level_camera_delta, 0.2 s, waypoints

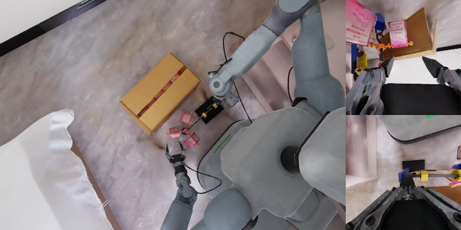R 286 985 214, 27 96 -3, -74 19 -64, 0. L 2 1028 -34, -22 50 84, -97 -11 -20, 73. Camera 1285, 0 99 13, 100 0 0

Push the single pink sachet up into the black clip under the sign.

R500506502500501500500 L500500500500500500501
